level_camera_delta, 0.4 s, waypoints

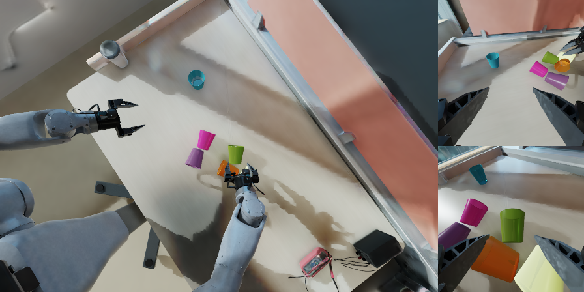R 84 907 -10, -8 73 68, 99 16 -5, 82. L -315 813 182, 75 60 28, 35 0 -94, 83. Camera 997, 0 100 8, 100 0 0

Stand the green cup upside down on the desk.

R496553552499497501500
